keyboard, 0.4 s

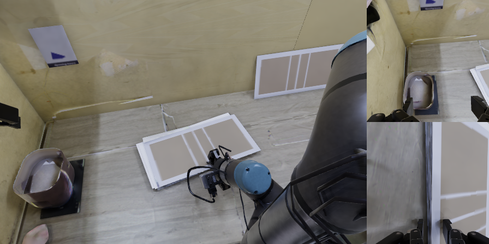R 84 753 436, -22 80 56, -29 -60 74, 33. L -388 358 306, -7 87 48, 99 -1 16, 88. Camera 787, -2 75 66, 100 3 0

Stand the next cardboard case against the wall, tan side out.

R> a1 w2 x33
